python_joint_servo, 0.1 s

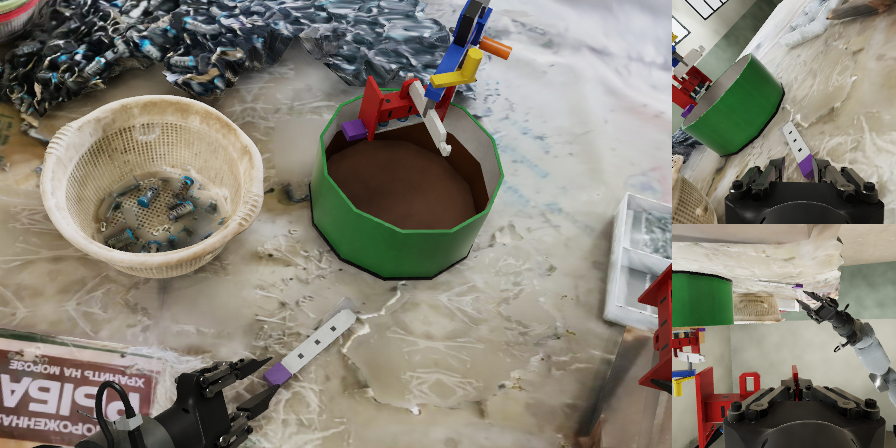R joints 61 -26 -121 99 -112 -27 73, 286 -251 166, 30 95 0, -95 30 0, 5. L joints -5 -10 90 -123 -8 -3 -18, 358 121 35, 59 -69 -41, -74 -26 -62, 33. Camera 9 197 851, 55 -17 -82, -9 -99 14
right.servo_j([1.063, -0.452, -2.119, 1.725, -1.957, -0.480, 1.279])
right.gripper.move(0.005)
left.servo_j([-0.082, -0.179, 1.579, -2.142, -0.144, -0.054, -0.313])
left.gripper.move(0.033)

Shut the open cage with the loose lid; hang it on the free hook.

right.gripper.move(0.000)
left.servo_j([-0.075, -0.172, 1.558, -2.129, -0.534, -0.177, -0.234])
left.gripper.move(0.034)
